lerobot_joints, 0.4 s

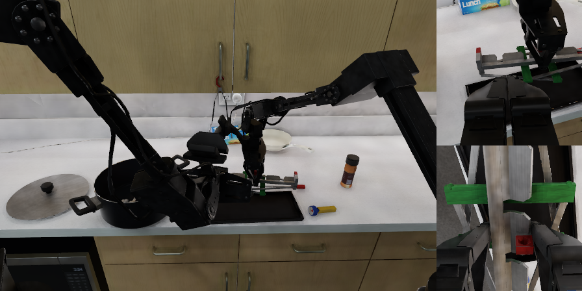R joints 26 46 -20 -1 66 -55, 476 -87 120, -2 -2 -100, 98 -19 -2, 33. L joints -60 11 51 -54 -59 23, 325 19 246, 93 -25 -25, -26 -97 -1, 0. Camera -189 44 591, 88 -3 -47, -3 -100 0
{"right_j1.pos": 25.9, "right_j2.pos": 45.5, "right_j3.pos": -20.3, "right_j4.pos": -0.7, "right_j5.pos": 65.8, "right_j6.pos": -55.1, "right_grip.pos": 49, "left_j1.pos": -59.6, "left_j2.pos": 11.3, "left_j3.pos": 51.4, "left_j4.pos": -54.1, "left_j5.pos": -59.5, "left_j6.pos": 23.1, "left_grip.pos": 0}

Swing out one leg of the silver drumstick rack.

{"right_j1.pos": 26.1, "right_j2.pos": 39.1, "right_j3.pos": -23.0, "right_j4.pos": -0.8, "right_j5.pos": 73.3, "right_j6.pos": -46.7, "right_grip.pos": 0, "left_j1.pos": -59.6, "left_j2.pos": 11.3, "left_j3.pos": 51.4, "left_j4.pos": -54.1, "left_j5.pos": -59.5, "left_j6.pos": 23.1, "left_grip.pos": 0}
